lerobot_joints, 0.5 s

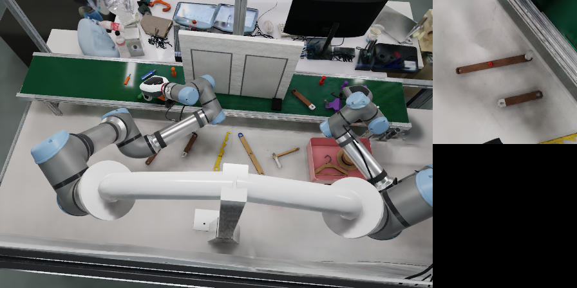R joints 69 -68 108 -240 -91 -86, 665 -563 240, 5 37 -93, 99 -14 0, 69, tips -32 89 207, -30 171 207, -24 122 123, -46 121 109, -64 115 91. L joints -47 -152 -68 116 64 33, 649 382 244, 34 -16 -93, 43 90 1, 69, tips 38 88 203, 33 171 203, 26 121 119, 47 120 105, 66 113 87. Camera -203 24 1623, 40 3 -92, 8 -100 0
{"right_j1.pos": 69.2, "right_j2.pos": -67.6, "right_j3.pos": 107.9, "right_j4.pos": -239.7, "right_j5.pos": -91.2, "right_j6.pos": -86.1, "right_grip.pos": 72, "right_thumb_x.pos": -32.3, "right_thumb_y.pos": 88.5, "right_thumb_z.pos": 207.2, "right_index_x.pos": -29.8, "right_index_y.pos": 171.3, "right_index_z.pos": 207.3, "right_middle_x.pos": -24.3, "right_middle_y.pos": 121.6, "right_middle_z.pos": 123.1, "right_ring_x.pos": -45.5, "right_ring_y.pos": 121.0, "right_ring_z.pos": 108.8, "right_little_x.pos": -64.0, "right_little_y.pos": 115.0, "right_little_z.pos": 90.7, "left_j1.pos": -46.8, "left_j2.pos": -152.3, "left_j3.pos": -68.4, "left_j4.pos": 115.7, "left_j5.pos": 63.9, "left_j6.pos": 33.4, "left_grip.pos": 71, "left_thumb_x.pos": 37.6, "left_thumb_y.pos": 88.0, "left_thumb_z.pos": 202.7, "left_index_x.pos": 32.9, "left_index_y.pos": 170.7, "left_index_z.pos": 203.0, "left_middle_x.pos": 26.1, "left_middle_y.pos": 121.0, "left_middle_z.pos": 119.4, "left_ring_x.pos": 47.4, "left_ring_y.pos": 119.9, "left_ring_z.pos": 105.2, "left_little_x.pos": 65.7, "left_little_y.pos": 113.3, "left_little_z.pos": 87.2}

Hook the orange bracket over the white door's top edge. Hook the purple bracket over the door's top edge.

{"right_j1.pos": 72.0, "right_j2.pos": -64.7, "right_j3.pos": 115.7, "right_j4.pos": -245.9, "right_j5.pos": -94.6, "right_j6.pos": -92.3, "right_grip.pos": 23, "right_thumb_x.pos": -32.3, "right_thumb_y.pos": 88.5, "right_thumb_z.pos": 207.2, "right_index_x.pos": -29.7, "right_index_y.pos": 171.6, "right_index_z.pos": 207.3, "right_middle_x.pos": -24.3, "right_middle_y.pos": 121.6, "right_middle_z.pos": 123.1, "right_ring_x.pos": -45.5, "right_ring_y.pos": 121.0, "right_ring_z.pos": 108.8, "right_little_x.pos": -64.0, "right_little_y.pos": 115.0, "right_little_z.pos": 90.7, "left_j1.pos": -48.3, "left_j2.pos": -155.8, "left_j3.pos": -77.1, "left_j4.pos": 122.2, "left_j5.pos": 63.4, "left_j6.pos": 45.7, "left_grip.pos": 23, "left_thumb_x.pos": 37.6, "left_thumb_y.pos": 88.0, "left_thumb_z.pos": 202.7, "left_index_x.pos": 32.9, "left_index_y.pos": 170.7, "left_index_z.pos": 203.0, "left_middle_x.pos": 26.1, "left_middle_y.pos": 121.0, "left_middle_z.pos": 119.4, "left_ring_x.pos": 47.4, "left_ring_y.pos": 119.9, "left_ring_z.pos": 105.2, "left_little_x.pos": 65.7, "left_little_y.pos": 113.3, "left_little_z.pos": 87.2}
